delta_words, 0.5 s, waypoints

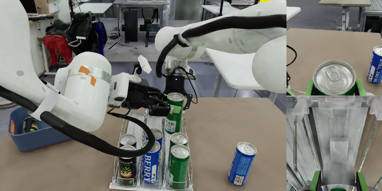R 124 490 690, -4 87 -50, 100 1 -7, 48. L 101 350 562, 94 30 17, 18 0 -98, 53. Camera 558, 1 49 87, 100 -1 0

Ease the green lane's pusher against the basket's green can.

R down 6 away 3 tipaway 1 close 40 L right 18 down 53 away 31 cw 11 close 40
